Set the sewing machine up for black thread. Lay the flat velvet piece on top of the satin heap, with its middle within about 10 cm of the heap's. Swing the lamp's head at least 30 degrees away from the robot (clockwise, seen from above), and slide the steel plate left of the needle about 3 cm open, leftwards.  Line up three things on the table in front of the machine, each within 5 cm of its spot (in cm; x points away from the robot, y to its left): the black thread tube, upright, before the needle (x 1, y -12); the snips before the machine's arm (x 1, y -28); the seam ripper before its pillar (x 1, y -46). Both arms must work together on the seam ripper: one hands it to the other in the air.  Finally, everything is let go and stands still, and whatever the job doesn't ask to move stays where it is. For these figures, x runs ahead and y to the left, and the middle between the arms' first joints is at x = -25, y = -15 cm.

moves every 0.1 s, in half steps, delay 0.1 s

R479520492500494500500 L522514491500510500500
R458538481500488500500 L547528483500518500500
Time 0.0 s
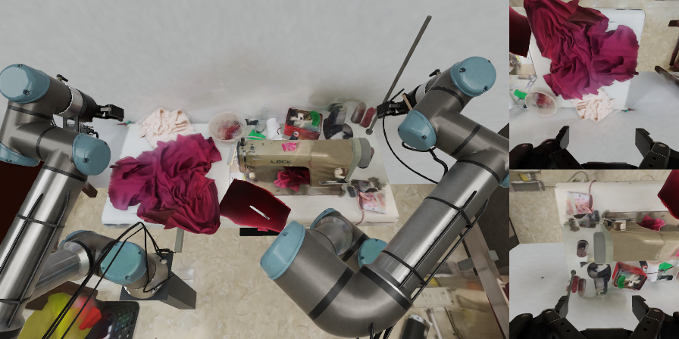C559 R605660399499588547400499501087 L388661397501587549400502498087

R421572465500478500500 L585554469499536502500
R392598452500470500500 L617574458499548502500
R370620443501462498500 L645590448499560502500
R355636436501458498500 L662602441499568502500
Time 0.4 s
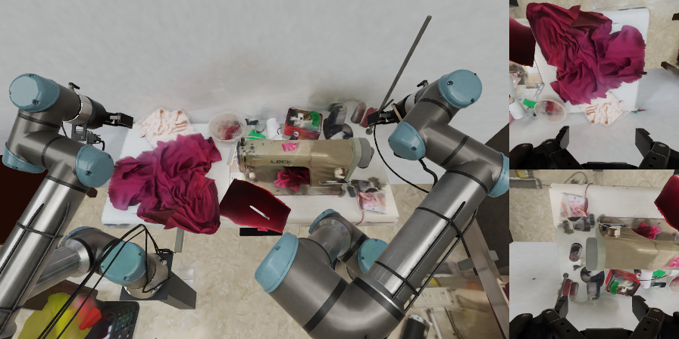C559 R595669395495588547400499491087 L398668393508588548401502513087

R346644431501456498500 L671608436499574502500
R344648428500454500500 L676612435498576504500
R340650426500454500500 L679614434498578504500
R340650426500454500500 L680614432498578504500
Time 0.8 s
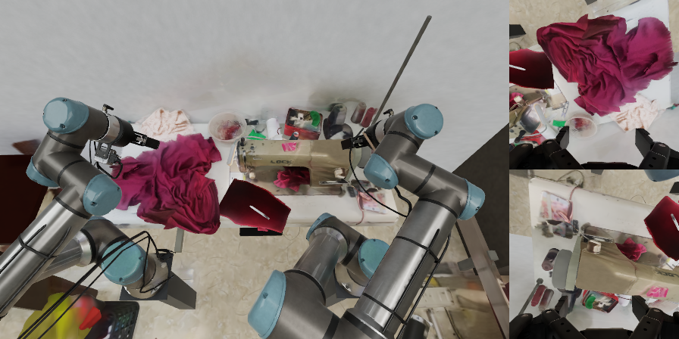C559 R579684388488588545403499475087 L416679387519588544408501539087

R338652427500454500500 L680614432498578504500
R339652428501454498500 L679614434499578502500
R339652428501454498493 L680614436499578502493
R338652430501454498493 L681616439499578502493
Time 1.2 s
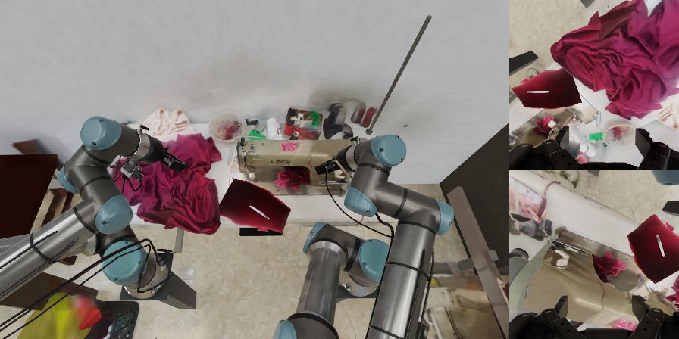C559 R557705378478588542411499455087 L441694378532588534428500569087

R337652431500454500486 L682616442498578504484
R335652432500454500486 L683618444498578504484
R334654434500454500479 L683618449498576504474
R335654437500454500480 L682620455499576502477
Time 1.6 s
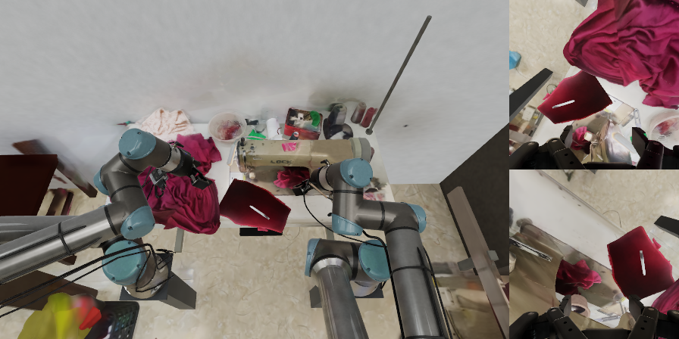C559 R537723371471588537421500439074 L463708372540589521454500589074

R337652440500454500473 L678618462499574502468
R341650442500456500474 L674616467499574502471
R362630448500462500479 L650600473499564502473
R381612456500468500480 L630584478499554502478
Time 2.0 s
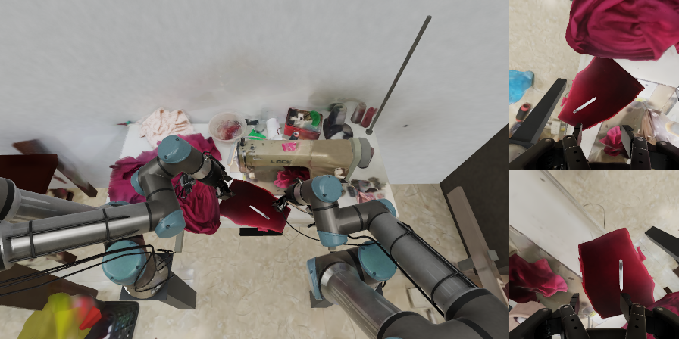C559 R520738366465588531432500426054 L481720368543590509479500598052

R418578467500478500492 L590558485499538502487
R448550478500486500493 L556536490500524500493
R472528488500492500500 L531520496500512500500
R488514494 L515510496500506500500
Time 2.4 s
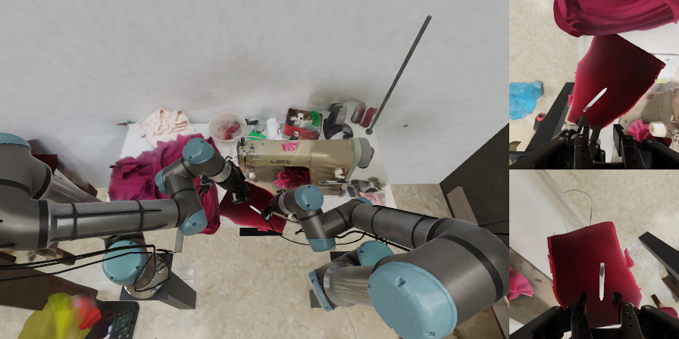C559 R509749361462588527440500420039 L494728366544590501497500600035

R495506497 L507504499
R496502498 L504502500
hold
hold
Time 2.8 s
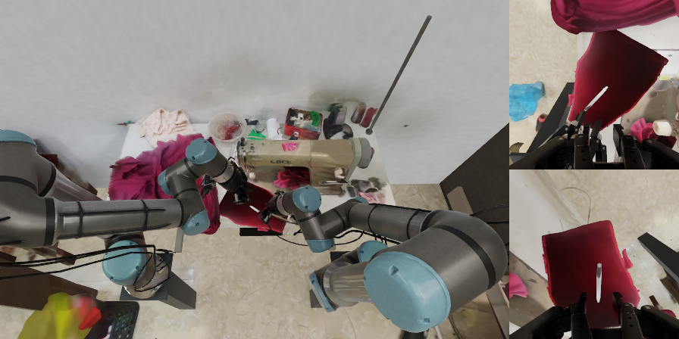C559 R508750361462588527442500419039 L495729366544590500499500600035

hold
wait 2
R500516500500502500491
R500534500500502500492
R500550500502502501485
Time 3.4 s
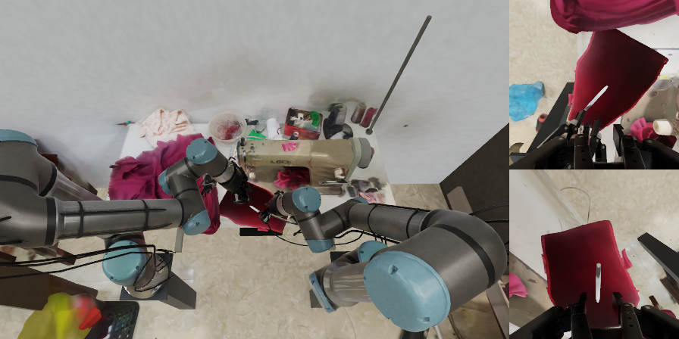C559 R508751361462588527441500419039 L495729366544590500499500600035

R499560497500502500486
R499556497500502500493
R499550497500500500494
R501538498
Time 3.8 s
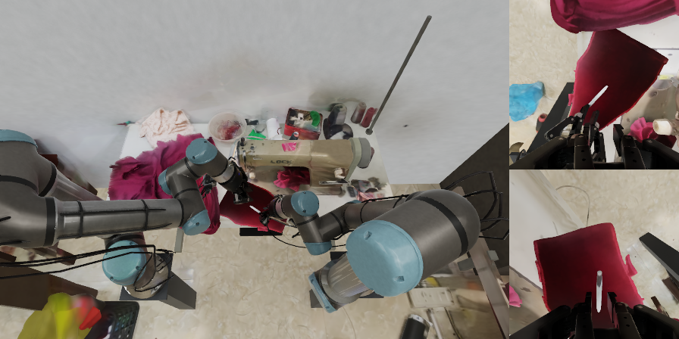C559 R508757361462588528441500420025 L495729366544590500499500600035

R501528498
R501520498
R501516498
R501512498
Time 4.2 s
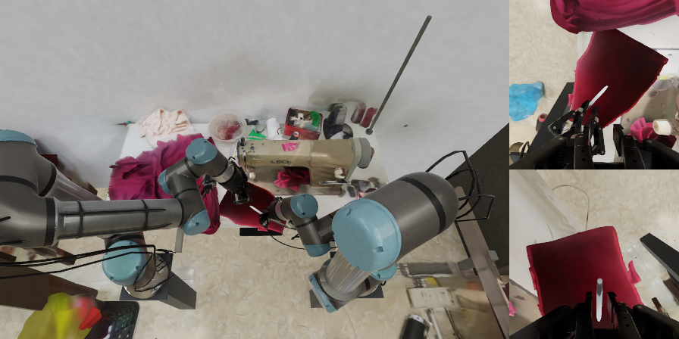C559 R508761361462588528441500419025 L495729366544590500499500600035

R501512498
R501510498
R501510498
R500508500
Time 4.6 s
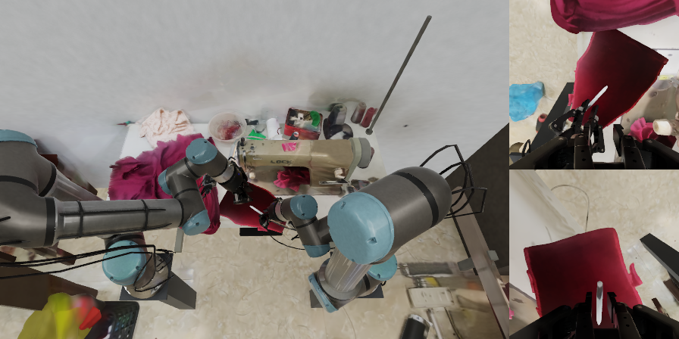C559 R508762361462588528441500419025 L495729366544590500499500600035

R500506500
hold
hold
hold
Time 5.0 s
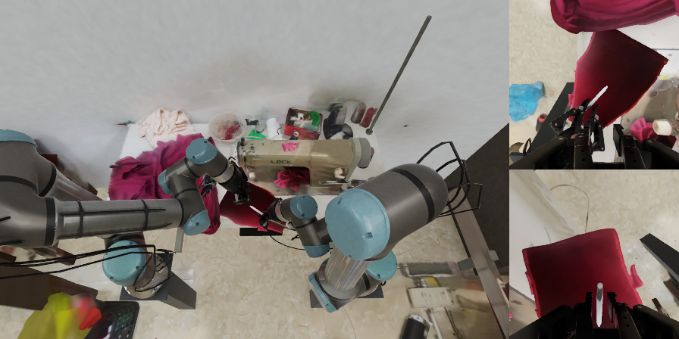C559 R508763361462588528441500419025 L495729366544590500499500600035

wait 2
R501498498
hold
R501498498500500500475
R500498500500500500475
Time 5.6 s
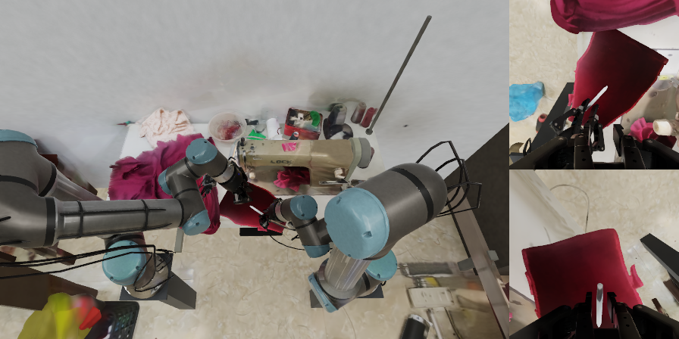C559 R508763361462588528441500419025 L495729366544590500499500600035

R500500500501500498475
hold
R500500500500500500490
R500500500500500500492
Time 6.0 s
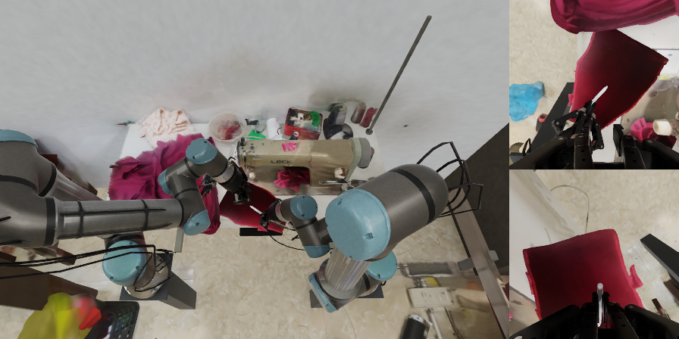C559 R508763360462588528441500419008 L495729366544590500499500600035

R500500500500500500492
R500500500500500500492
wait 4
R501474503
R501448503500496500492
R504422509500476500492
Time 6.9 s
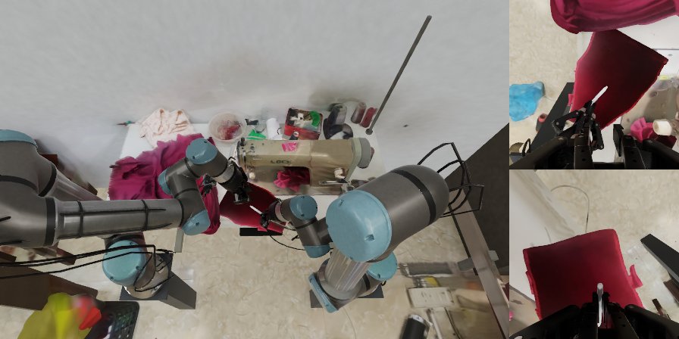C559 R508761360462588528441500419008 L495729366544590500499500600035

R505406516500454500492
R508406520500436500492
R509412522500424500492
R510420521500420500492
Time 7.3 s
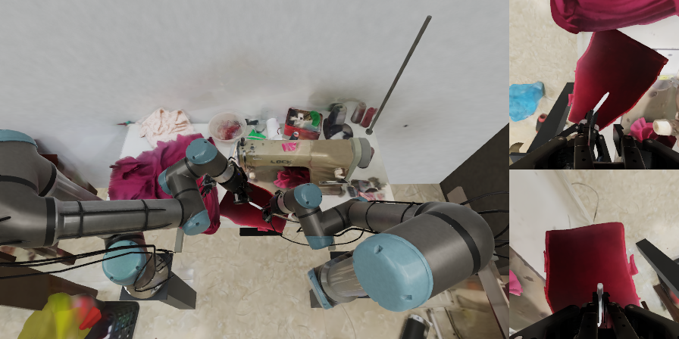C559 R508751363458589520458500409008 L495729366544590500499500600035

R511426519499420502492
R510436516499428502492
R509444513501436503492
R506460510501456503492
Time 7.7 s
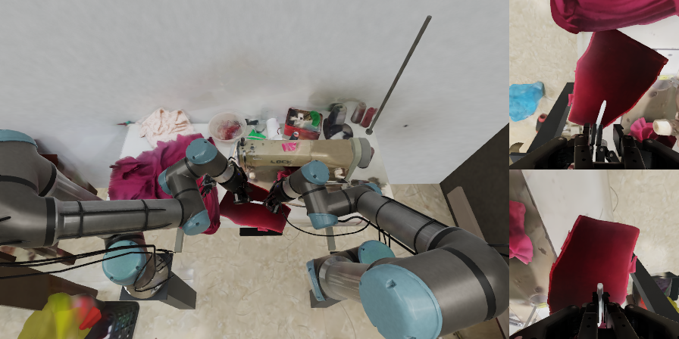C559 R509744365454589507485500401008 L495729366544590500499500600035

R504474506501472503492
R503486504500484500492
R501494503500492500492
hold
